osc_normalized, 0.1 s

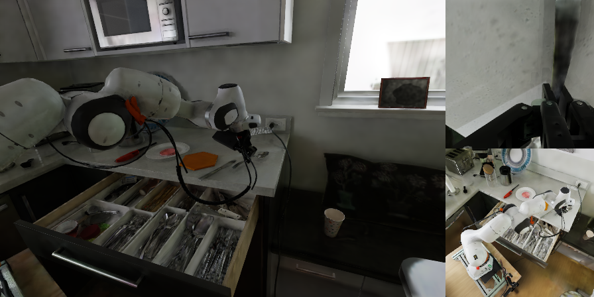R 843 -186 28, 28 -6 -96, 35 93 5, 9. Camera 75 -598 448, 75 53 -38, 56 -83 -6

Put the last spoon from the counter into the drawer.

[-0.073, 0.024, 0.053, 0.000, 0.005, 0.023, 1.00]
